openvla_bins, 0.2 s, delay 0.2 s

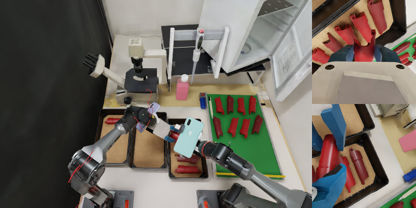R 141 181 913, -32 -3 95, 45 -88 12, 48. L 92 156 938, 55 35 76, 42 -90 10, 33. Camera 1007, -2 -56 -83

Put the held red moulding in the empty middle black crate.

139 129 118 128 128 131 97 125 125 130 128 126 125 52
